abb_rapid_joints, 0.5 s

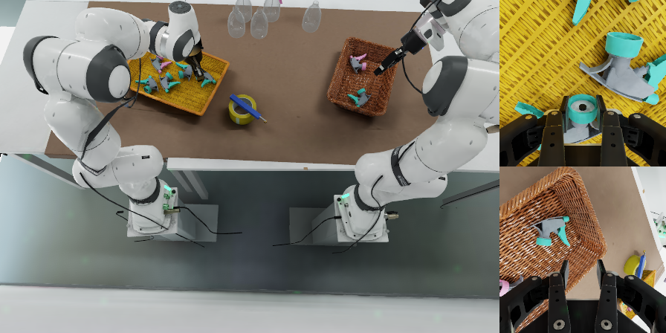R joints -11 -1 -9 -121 26 91 114, 426 -437 166, -28 54 -79, -55 58 59, 41. L joints 6 5 -30 -134 5 140 -138, 486 262 26, 0 0 -100, 90 44 0, 32. Camera -278 19 1054, 33 1 -94, 3 -100 0
T_ROB_R: MoveAbsJ [-10.7,-1.0,-9.1,-121.3,26.1,90.7,113.5], vmax, fine, tool0;
T_ROB_R: g_MoveTo 40.9;
T_ROB_L: MoveAbsJ [6.0,5.4,-30.4,-134.2,4.7,139.9,-138.4], vmax, fine, tool0;
T_ROB_L: g_MoveTo 31.9;

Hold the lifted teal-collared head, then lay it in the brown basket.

T_ROB_R: MoveAbsJ [-4.5,1.0,-3.4,-114.7,39.6,80.3,122.7], vmax, fine, tool0;
T_ROB_R: g_MoveTo 40.3;
T_ROB_L: MoveAbsJ [3.9,-10.0,-28.9,-130.5,-8.6,125.7,-117.6], vmax, fine, tool0;
T_ROB_L: g_MoveTo 0.4;
